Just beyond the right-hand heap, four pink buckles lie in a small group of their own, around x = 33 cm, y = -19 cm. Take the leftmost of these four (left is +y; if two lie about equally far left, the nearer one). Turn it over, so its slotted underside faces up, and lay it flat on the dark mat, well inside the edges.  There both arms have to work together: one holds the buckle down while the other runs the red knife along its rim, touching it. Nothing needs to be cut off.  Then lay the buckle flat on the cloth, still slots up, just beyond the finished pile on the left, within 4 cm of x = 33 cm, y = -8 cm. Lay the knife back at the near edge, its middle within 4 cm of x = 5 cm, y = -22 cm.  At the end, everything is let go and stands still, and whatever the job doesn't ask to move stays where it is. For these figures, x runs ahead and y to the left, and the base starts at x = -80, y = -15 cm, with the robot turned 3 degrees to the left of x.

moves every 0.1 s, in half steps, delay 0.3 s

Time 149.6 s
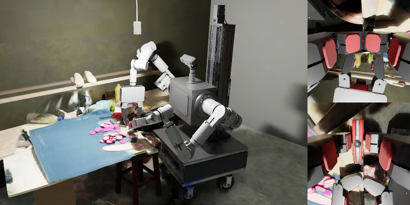C520 R457712710493600497591508541049e494580772 L471709693470550581406500466001e545705586 E500537

hold
hold
hold
hold
hold
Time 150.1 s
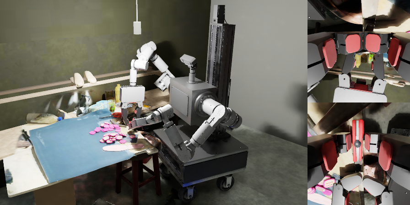C520 R457712710493600497591508541048e494580772 L471709693470550581406500466001e545705586 E500537

hold
hold
hold
hold
hold
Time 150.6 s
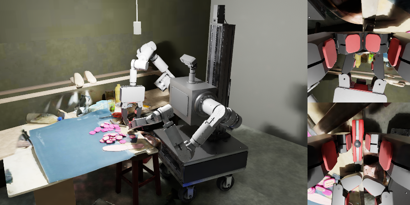C520 R457712710493600497591508541048e494580772 L471709693470550581406500466001e545705586 E500537

hold
hold
hold
hold
hold
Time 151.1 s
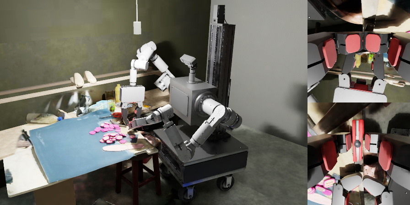C520 R457712710493600497591508541047e494580772 L471709693470550581406500466001e545705586 E500537

hold
hold
hold
hold
R502502501500500500506
